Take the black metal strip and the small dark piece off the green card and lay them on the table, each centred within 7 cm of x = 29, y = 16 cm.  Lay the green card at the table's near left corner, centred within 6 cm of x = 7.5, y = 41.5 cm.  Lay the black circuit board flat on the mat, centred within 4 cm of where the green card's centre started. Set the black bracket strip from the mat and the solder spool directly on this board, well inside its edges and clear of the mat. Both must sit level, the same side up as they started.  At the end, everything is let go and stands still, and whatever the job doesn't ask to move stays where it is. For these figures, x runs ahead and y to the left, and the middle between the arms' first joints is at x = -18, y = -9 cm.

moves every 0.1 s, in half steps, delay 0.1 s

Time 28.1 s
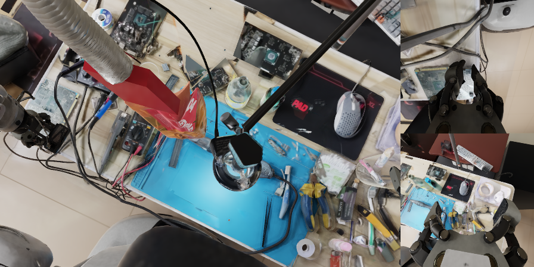C581 R606711270510558581599501487121e579723162 L401788294533593482450502414013e363667259

L500500500500500500513
L500500500500500500510
hold
hold
hold
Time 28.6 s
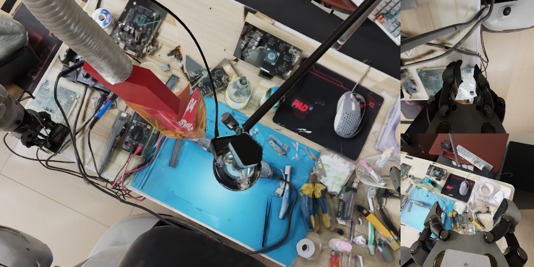C581 R606711270510558581599501487121e579723162 L401788295533593483450502414024e363666259

hold
L494474505499494498500
L491446513497488495500
L474424543498472487500
L463414566498456481500
L459420586499448485500
L473430592499448485500
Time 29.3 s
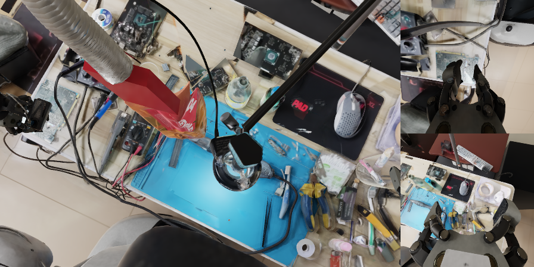C581 R606711270510558581599501487121e579723162 L397772305548588491474504404024e364657259

L502444607500450487505
L522454620502448490505
L548464625505452491505
L556474622503456492500
L569478622503456492500
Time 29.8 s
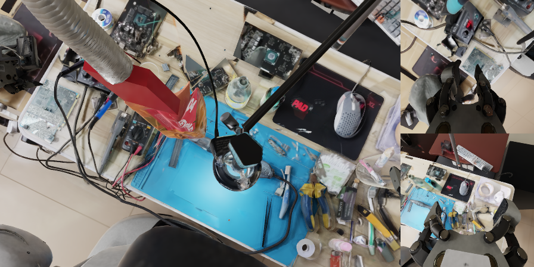C581 R606711270510558581599501487121e579723162 L401760333553583515521504402030e364661260

L573480621502458495500
L585482615500458496500
L593484611501456497500e549606534
L604496594497456499505e565606540
L612508582495452498505
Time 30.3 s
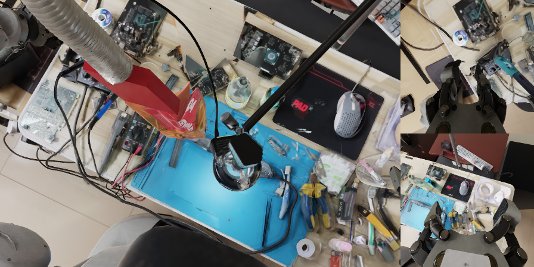C581 R606711270510558581599501487121e579723162 L418759361541584535559504419031e372683267

L619532550491454500505
L619550523488454503500
L614570493487456506500
L612576476486458504500
L587566470488468503500
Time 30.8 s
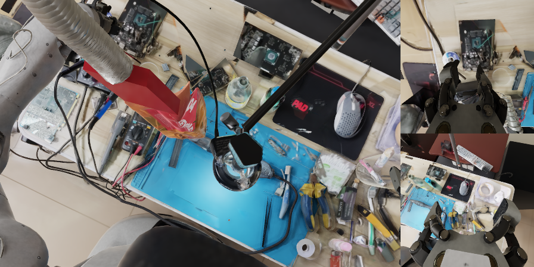C581 R606711270510558581599501487121e579723162 L445771370520589541589502454037e393701276

L568550475493478503500e565538502
L532524487496488502500e537522498
L514508493
L496500502
hold
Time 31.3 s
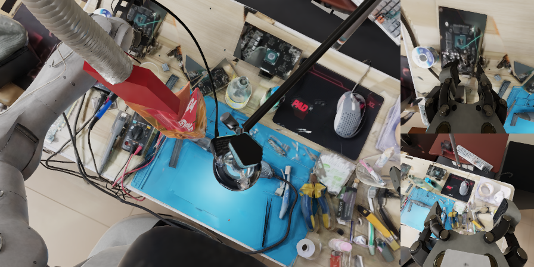C581 R606711270510558581599501487121e579723162 L456779365513591539594501467037e404708276

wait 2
L501516506498500501500
L503528512496500502500
L508532512495502503496
L509532514
L507524510
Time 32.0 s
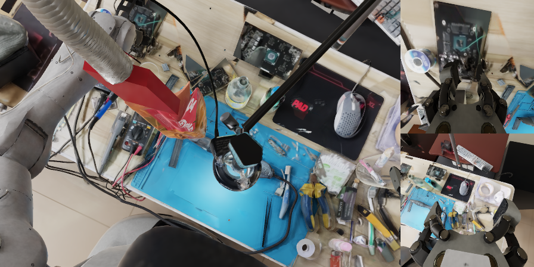C581 R606711270510558581599501487121e579723162 L456785367512592537594501466035e409709278

L504518503
L503510501
L503508501
L503506501
L502508499
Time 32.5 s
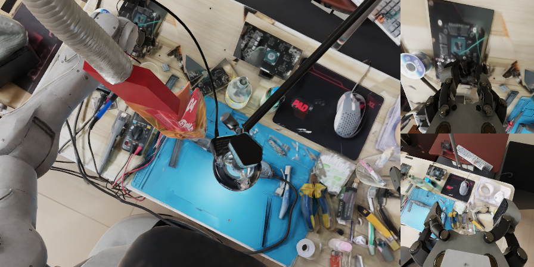C581 R606711270510558581599501487121e579723162 L457789368512592536594501466033e412709279

L500504500500500500490
L500504500498500501490
L499504498498500501494
L501504497
L500504496
